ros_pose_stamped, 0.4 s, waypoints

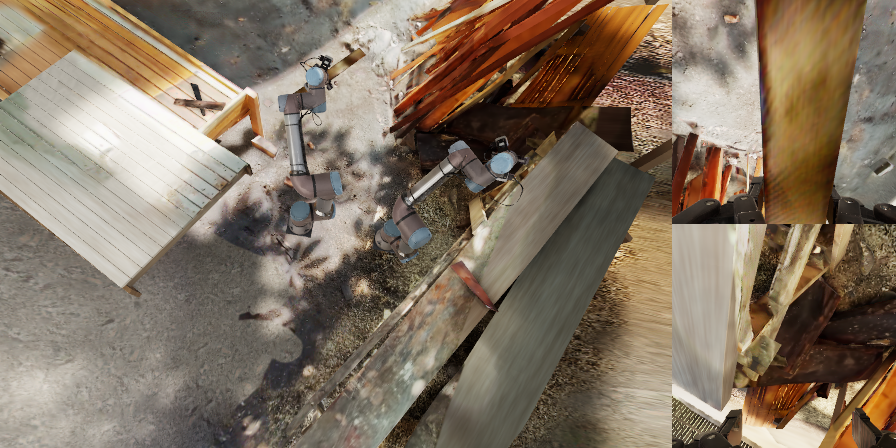R 200 -663 477, 61 -48 -63, 27 87 -41, 88. L 560 248 363, 69 -9 -71, 55 70 45, 50. Camera -804 84 1822, 37 -1 -93, 16 -98 8
right_pose: {position: {x: 0.1999, y: -0.6634, z: 0.4773}, orientation: {x: 0.054, y: 0.900, z: -0.246, w: 0.355}}
right_gripper: {position: 0.0876}
left_pose: {position: {x: 0.5602, y: 0.2476, z: 0.3628}, orientation: {x: 0.371, y: 0.848, z: 0.104, w: 0.364}}
left_gripper: {position: 0.0495}

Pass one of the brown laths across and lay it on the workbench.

right_pose: {position: {x: 0.1999, y: -0.6632, z: 0.4775}, orientation: {x: 0.053, y: 0.900, z: -0.246, w: 0.356}}
right_gripper: {position: 0.0875}
left_pose: {position: {x: 0.5205, y: 0.0722, z: 0.3936}, orientation: {x: 0.533, y: 0.730, z: 0.108, w: 0.413}}
left_gripper: {position: 0.0098}
